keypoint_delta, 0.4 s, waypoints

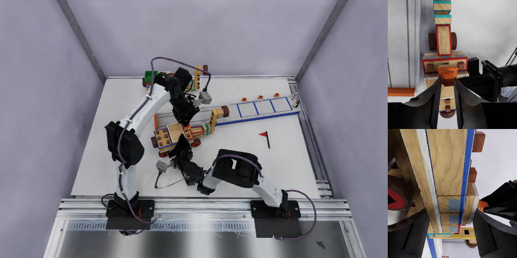R -72 854 448, -44 -1 90, 1 -100 -1, 64. L -50 775 498, 41 91 0, 32 -14 -94, 19. Camera 960, -2 86 51, 100 2 0

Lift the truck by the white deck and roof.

R501501501501459500500540501 L499510496500500521512495485
